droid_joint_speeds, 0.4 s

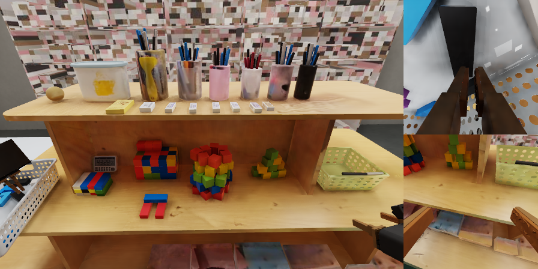R joints 138 -69 62 149 17 -108 -146, 437 -375 111, 85 24 -47, 26 -96 0, 72. L joints -39 46 51 -42 -146 92 -49, 591 608 47, -3 -36 -93, 88 -44 14, 5. Base. Camera 132 -3 482, 89 3 -46, 3 -100 -1

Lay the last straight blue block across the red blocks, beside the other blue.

[0.00, 0.00, 0.00, 0.00, 0.00, 0.00, 0.00, 0.00, 0.00, 0.02, -0.01, 0.06, 0.00, 0.05, 0.00, 0.78, 0.000, 0.000, 0.000]
